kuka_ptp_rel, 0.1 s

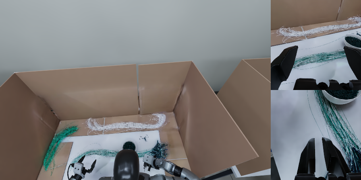R joints -6 -78 23 -52 44 36 18, 149 -95 70, 22 60 -77, 93 -37 -2, 12. L joints 11 19 78 -40 -23 49 -82, 156 288 179, 91 -33 -26, -33 -94 4, 82. Camera -67 -36 1089, 68 0 -73, -2 -100 -2

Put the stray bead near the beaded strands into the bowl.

R: PTP_REL {A1 1.72, A2 -0.40, A3 0.58, A4 1.22, A5 -2.07, A6 -2.64, A7 0.45}
R: GRIP(12.4)
